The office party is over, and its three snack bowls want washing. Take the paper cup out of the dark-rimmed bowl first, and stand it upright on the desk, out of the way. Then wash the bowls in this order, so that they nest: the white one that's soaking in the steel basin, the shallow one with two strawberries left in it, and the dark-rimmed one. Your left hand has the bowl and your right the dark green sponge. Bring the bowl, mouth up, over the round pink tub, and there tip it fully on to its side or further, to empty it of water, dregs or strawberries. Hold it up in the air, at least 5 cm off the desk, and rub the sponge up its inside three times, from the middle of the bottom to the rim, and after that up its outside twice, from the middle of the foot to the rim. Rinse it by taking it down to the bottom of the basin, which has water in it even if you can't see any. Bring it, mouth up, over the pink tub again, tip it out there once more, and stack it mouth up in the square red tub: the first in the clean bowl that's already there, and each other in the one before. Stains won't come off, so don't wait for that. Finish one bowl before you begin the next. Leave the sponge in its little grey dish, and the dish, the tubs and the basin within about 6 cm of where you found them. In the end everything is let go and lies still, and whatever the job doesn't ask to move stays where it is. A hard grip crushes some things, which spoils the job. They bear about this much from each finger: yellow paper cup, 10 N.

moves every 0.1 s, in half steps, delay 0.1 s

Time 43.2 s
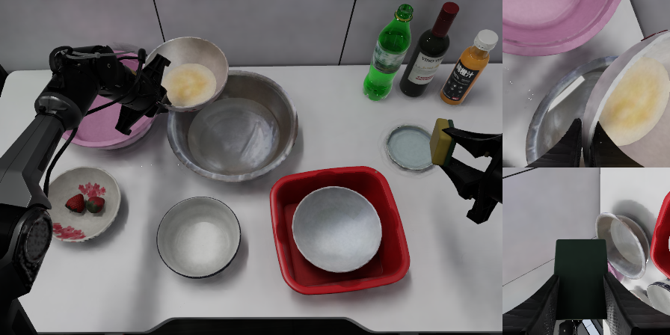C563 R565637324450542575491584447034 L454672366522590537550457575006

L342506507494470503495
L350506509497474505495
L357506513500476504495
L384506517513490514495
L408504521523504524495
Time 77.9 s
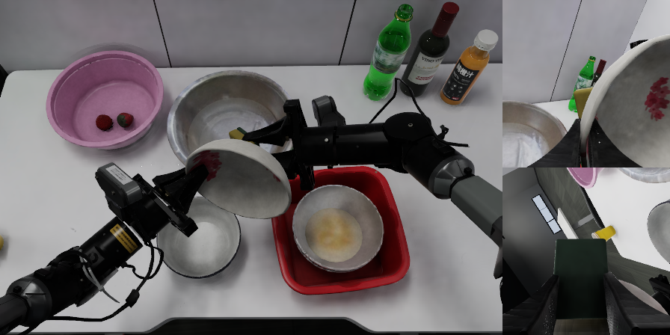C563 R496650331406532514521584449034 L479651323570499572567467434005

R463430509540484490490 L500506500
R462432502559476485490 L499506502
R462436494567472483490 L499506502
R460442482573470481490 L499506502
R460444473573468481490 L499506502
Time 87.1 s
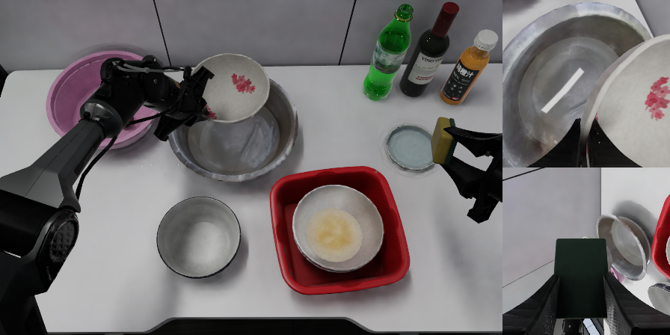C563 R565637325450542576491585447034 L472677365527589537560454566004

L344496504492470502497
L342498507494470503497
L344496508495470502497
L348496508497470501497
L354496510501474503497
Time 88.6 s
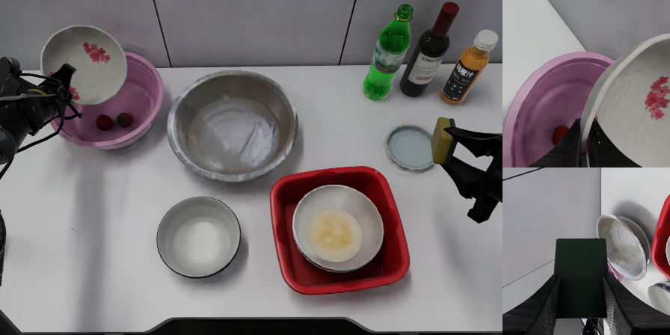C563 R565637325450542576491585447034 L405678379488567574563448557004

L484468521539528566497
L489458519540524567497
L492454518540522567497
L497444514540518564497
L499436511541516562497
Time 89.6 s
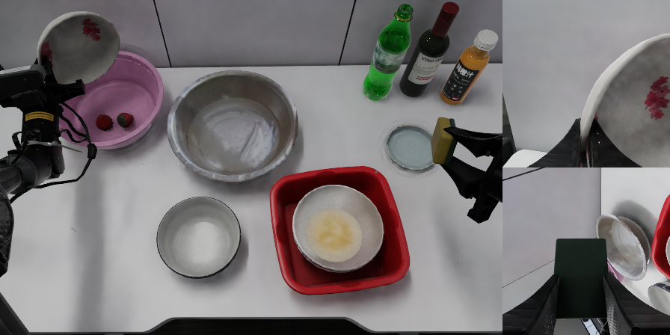C563 R565637325450542576491585447034 L400661386481499598598504519004

L505466491524502534497
L504480493514502520497
L505488496506502510497
L502494497
L502496497
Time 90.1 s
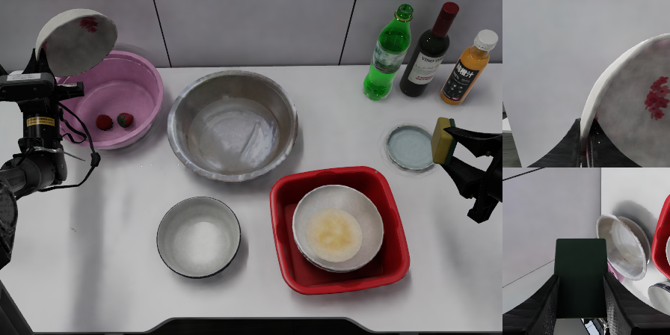C563 R565637325450542576491585447034 L400656386484483597596519520004

L502496497
L502496497
L502496497
L501494498
L501494498
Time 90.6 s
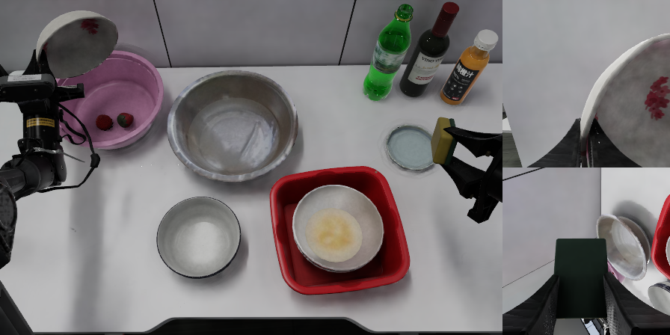C563 R565637325450542576491585447034 L400657386484484597596520519004

L501492498
L501494498
hold
hold
hold
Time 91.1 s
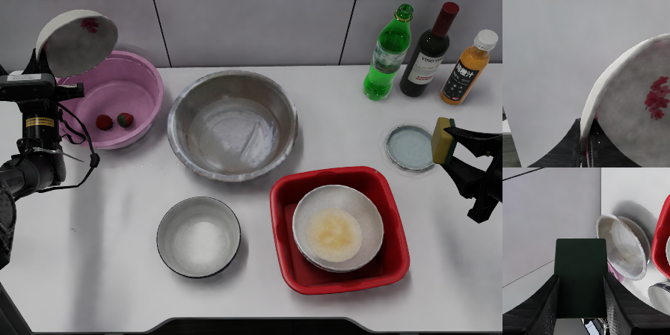C563 R565637325450542576491585447034 L401656385485483597596520519004

hold
L513502493496502495497
L527506488490506490497
L559518473479512477497
L588530462469518462497
L616540449460522452497
L627546441455522449497
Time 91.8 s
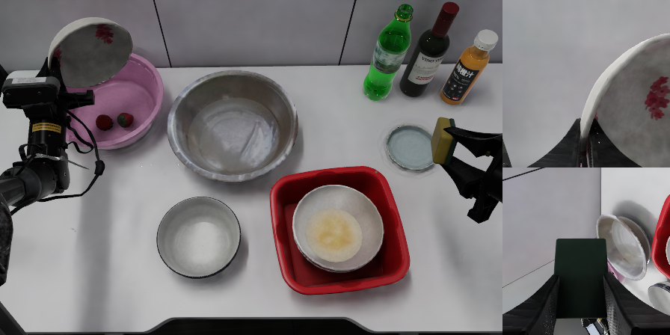C563 R565637325450542576491585447034 L410657380490496599599510511004

L631548434453522448497
L633550431451520449497
L636550425450520451497
L640548423449520453497
L642546419447518456497
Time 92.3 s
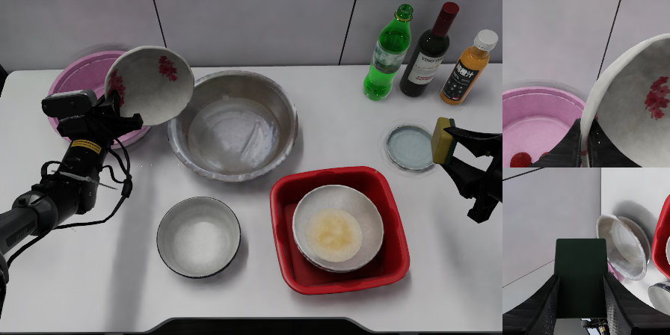C563 R565637325450542576491585447034 L438665365509527596598479497004

L641544417445518460497
L641542414445518464497
L641538414444516466497
L643530413443516470497
L643522413444514473497
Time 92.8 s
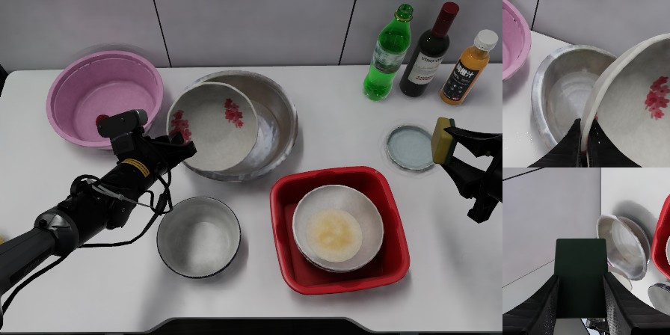C563 R565637325450542576491585447034 L467672347531555578589454497004

L643518409443514479497
L643516406443514484497
L641518405441512490497
L638520401440512496497
L635520399441510499497
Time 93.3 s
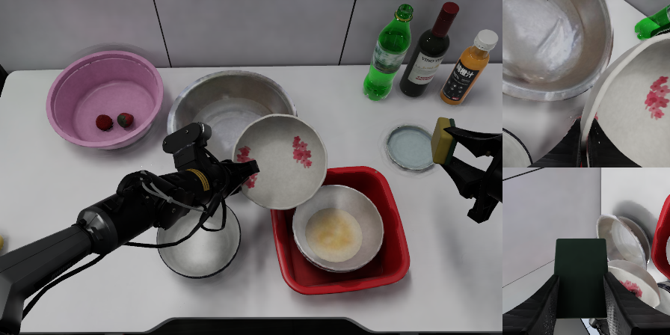C563 R565637325450542576491585447034 L496674329546573550582443509004

L632518397442510502497
L608534411451508505497
L586550425462506506497
L551570451475504507497
L526578471485502506497
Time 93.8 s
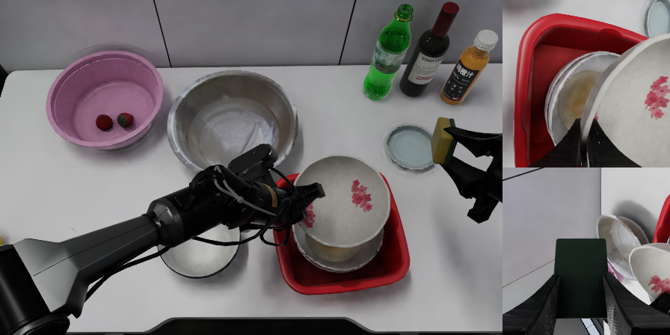C563 R565637325450542576491585447034 L519679313548585523582448522004

L512564486492502502497
L508550491
L503532490496504502497
L503520490
L499518490495504504514
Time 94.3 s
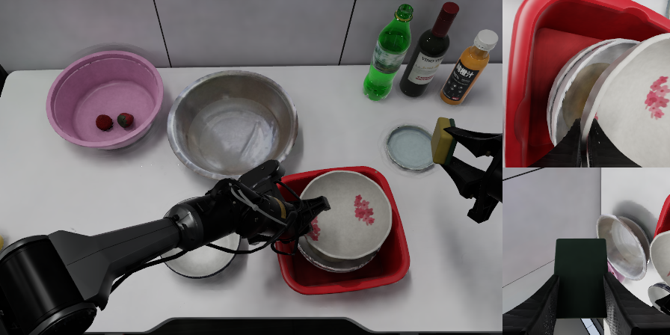C563 R565637325450542576491585447034 L521687311547586520582449525004

L498520487495504504500
L498518487495504504507
L496518486496506507500
L497518485496506507514
L497516485494504506514
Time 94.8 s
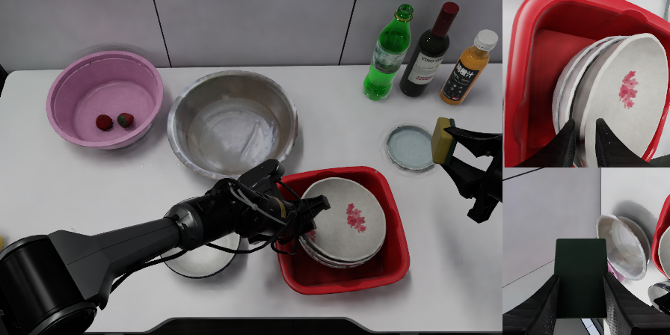C563 R565637325450542576491585447034 L521687312548585521582448525019

L497518485494504506507
L496516486494504506500
L495516488494504506500
L497514489494504506500
L498512492
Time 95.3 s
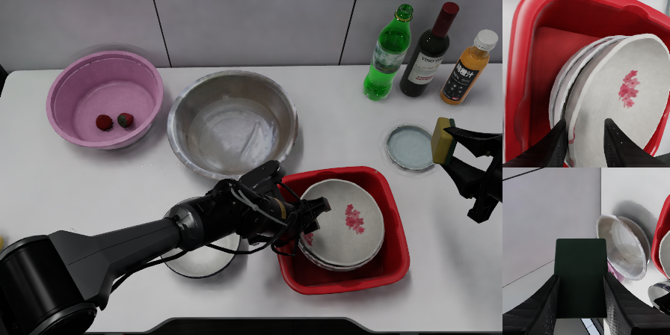C563 R565637325450542576491585447034 L521688311547586519583449524030

L499508497
L501506498
L501504498
L499504497
hold
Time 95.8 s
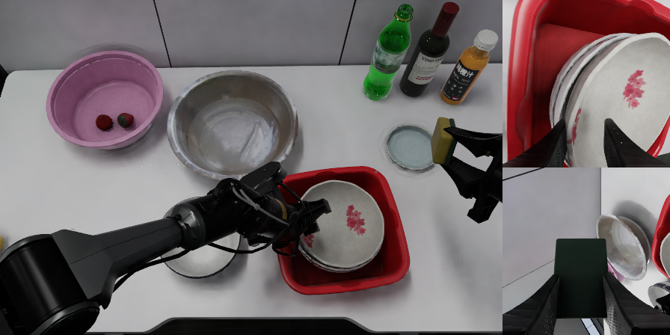C563 R565637325450542576491585447034 L521688310546587518583450524030

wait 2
L495494497
L491484495
L475466491
L459448488
L427448486499496506500
L403454493500492509500
L375478494497488517500
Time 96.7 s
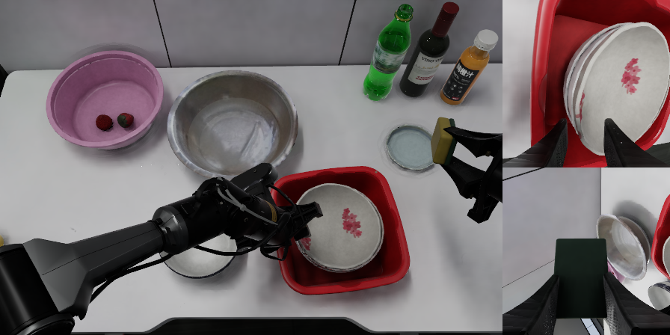C563 R565637325450542576491585447034 L515683306544588515585453524030

L356498490494486522500
L347508487493484524500
L345510486493482524500
L345510486493478524500
L345510486493476524500
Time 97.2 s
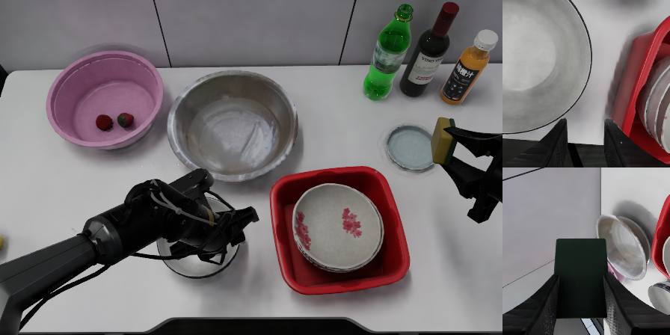C563 R565637325450542576491585447034 L486684303529595513588468535030

L350510484493472521500
L358510484493470521500
L391506486496476516500
L419502489498480512500
L453498494499488506500
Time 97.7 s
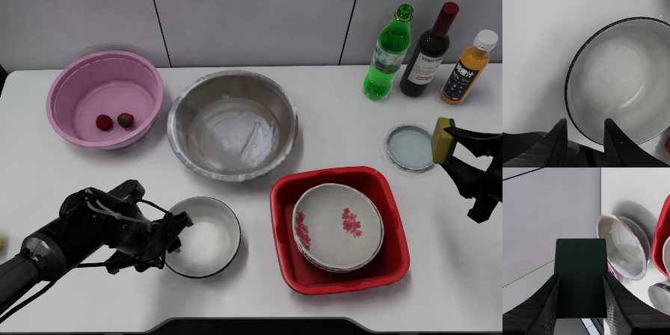C563 R565637325450542576491585447034 L460686299514599510584483551030

L473498499501492503500
L484496500
L488496500
L490494501
L490496501
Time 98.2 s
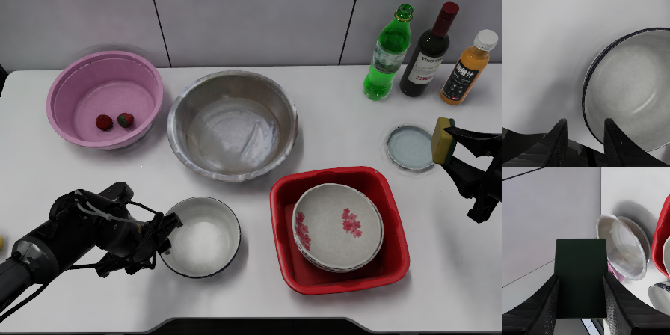C563 R565637325450542576491585447034 L457686299512599510583485554030

L493496501
L495498502
hold
hold
hold
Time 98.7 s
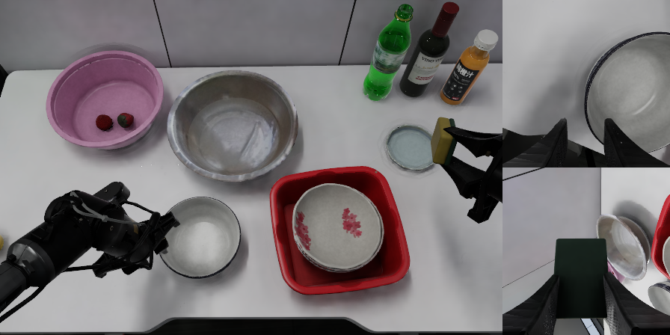C563 R565637325450542576491585447034 L456686299512599511582484555030

hold
L502508501
L503514499
L505532503
L508546507
L510558510
L512564511
L512562511
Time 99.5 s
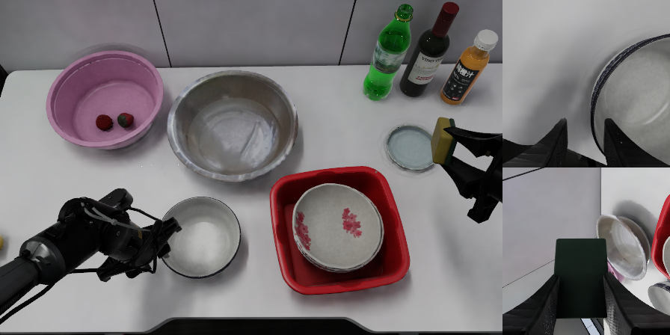C563 R565637325450542576491585447034 L455693299510599510582486556030

L513558510
L514544508
L513534505
L512520502
L511512501
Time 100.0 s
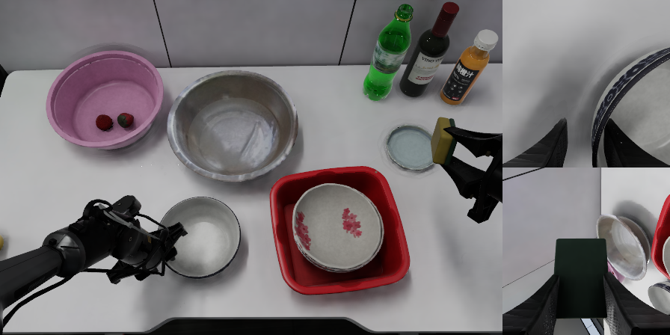C563 R565637325450542576491585447034 L456702300510599511581486556030

L509506500500504500470
L507506499500504500470
L506506497500502500486
L505506498500502500493
L505504498500502500493
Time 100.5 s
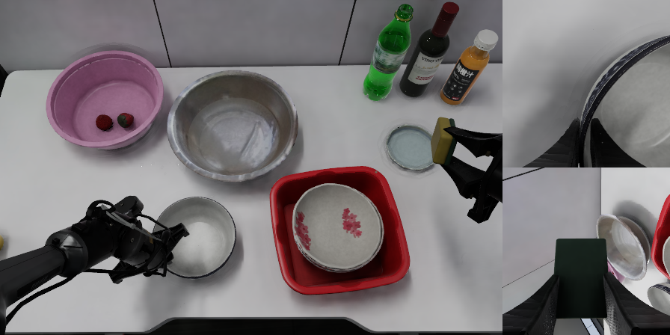C563 R565637325450542576491585447034 L457703301510599511582485555008

L504504498500502500493
L503504499
L503504499
L503504499
L503504499
L501504498
L501504498
L501504498
L501504498
L501486498
L501466498
L501424498501500498493
L503382502
L503354515506496497493
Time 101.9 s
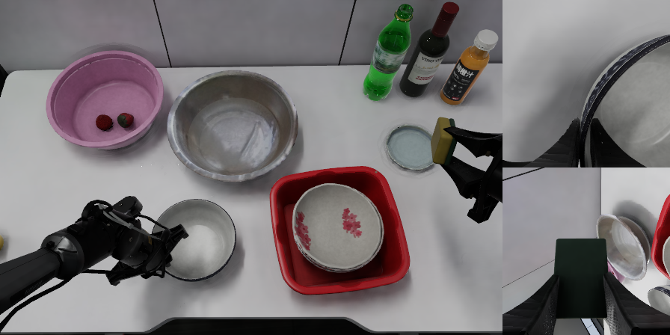C563 R565637325450542576491585447034 L456698298510599508583488555008

L500344525509494496493
L479370550506480497493
L457400572505468498493
L436434604505454498493
L425458625507448499493
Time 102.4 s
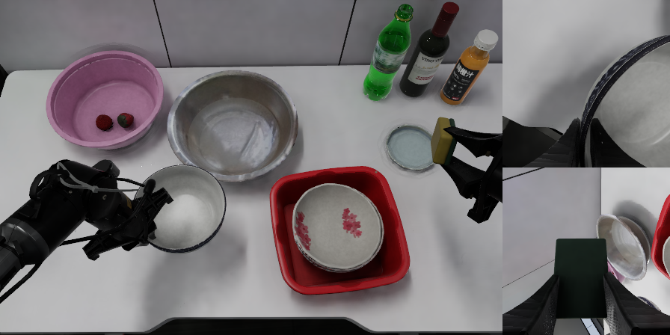C563 R565637325450542576491585447034 L453676306509599509576487563008

L418472637510450499493
L418476642513452498493
L417476644515458497493
L417474644517462498493
L417474644519466499493
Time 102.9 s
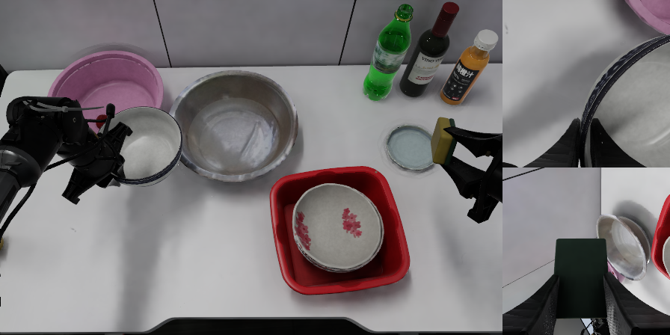C563 R565637325450542576491585447034 L438675333505599513552487584008

L415472643522468498493
L415472643523472499493
L413470642526474499493
L422470626533484503493
L427470613540494507493
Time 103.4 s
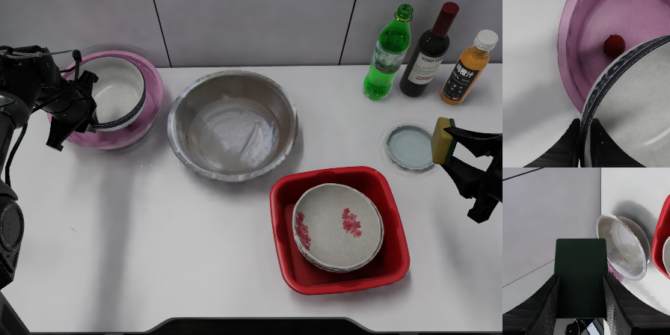C563 R565637325450542576491585447034 L421678360501598522535479591008

L440466590550510517493
L447462578559524526493
L453458567563532535493
L454454561564536541493
L454444561564534545493
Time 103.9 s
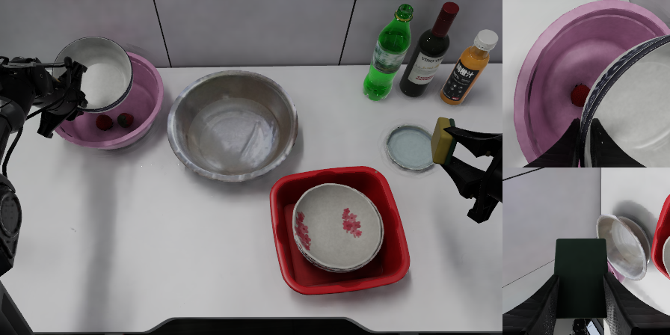C563 R565637325450542576491585447034 L412683373495589545548462579008

L453438563565534548493
L454432561565532551493
L455426559564530554493
L460420555564524554493
L462416555564522554493
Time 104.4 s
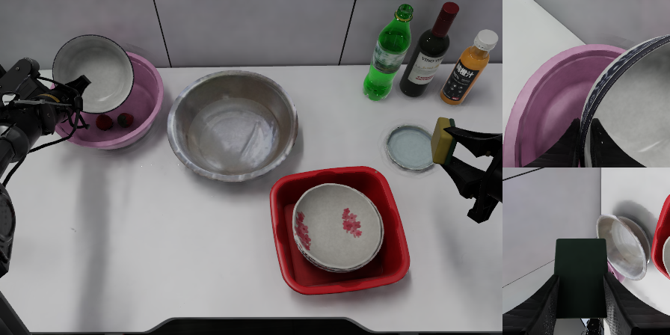C563 R565637325450542576491585447034 L405685381487567573579462549008

L465410549564520557493
L468406544564516557493
L472388537564514557493
L475372532566512558493
L480364523567508556493
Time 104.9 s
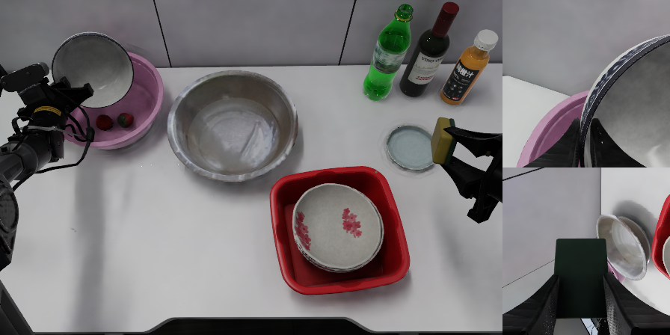C563 R565637325450542576491585447034 L401680388483535592596484524008

L484360516569506557493
L488366509566502554493
L490372501564500553493
L491386495555498540493
L491400492545498530493
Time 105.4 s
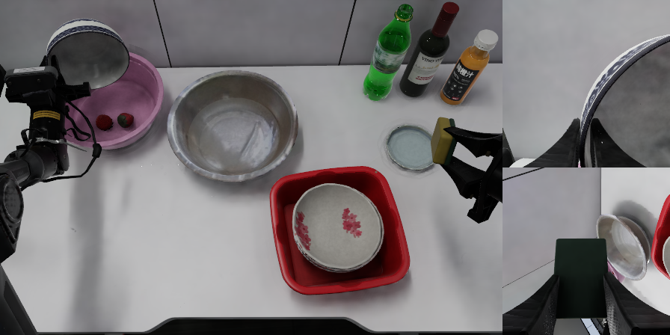C563 R565637325450542576491585447034 L399667392483498599598514517008

L491416492534498517493
L490426494527498509493
L490432497524498502493
L490434497521498500493
L490434497521498500493
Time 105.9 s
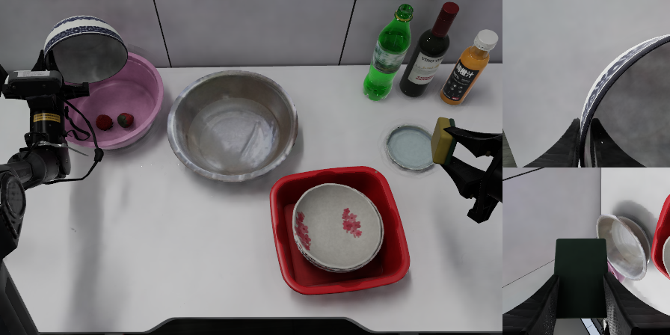C563 R565637325450542576491585447034 L400664391485488598596522518008

L490434497521498500493
L490438497519498499493
L492450498514498499493
L494466499510500499493
L497486501
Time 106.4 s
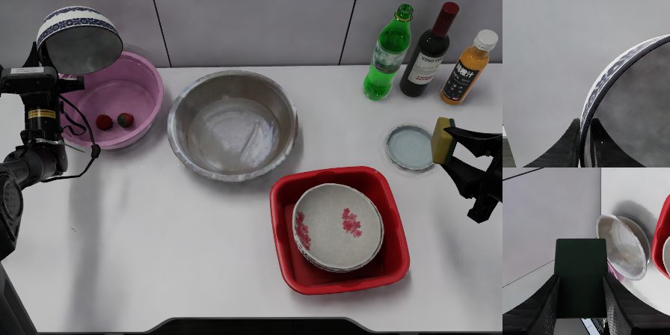C563 R565637325450542576491585447034 L399657391484480597596521520008

hold
hold
L502504501
L502504501
hold
L502504501
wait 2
R488500509497494498490 L516502495498500496493
R476502518493486496490 L530502492495498493493
R441504540488472489490 L564506481487498483493
